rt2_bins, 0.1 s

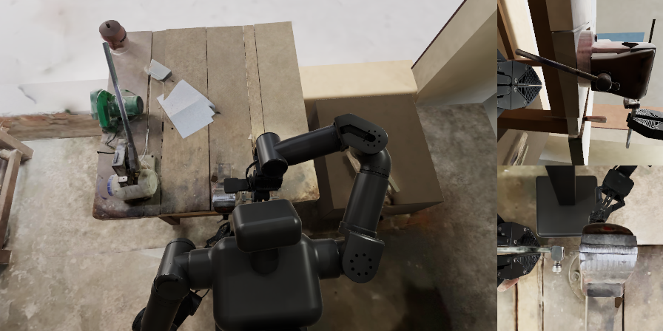R 246 -2 156, 0 12 -99, 100 -1 0, 8. L 180 119 -23, 86 -51 -5, -51 -86 0, 0. Camera -18 35 1260, 34 -2 -94, -7 -100 -1

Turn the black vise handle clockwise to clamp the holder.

0 128 128 128 128 128 128 255 129 128 128 128 128 128 255
